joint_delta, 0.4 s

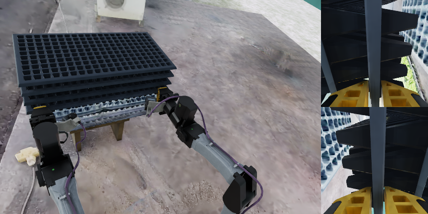R joints 25 103 96 7 9 -89, 523 -33 410, 96 28 0, 0 -1 100, 9. L joints 21 72 67 5 4 90, 400 395 414, 95 30 1, 1 1 -100, 9. Camera -130 225 978, 67 -29 -68, -19 -96 22

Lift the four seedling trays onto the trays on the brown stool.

R499514510512512490491 L504532519512526496491
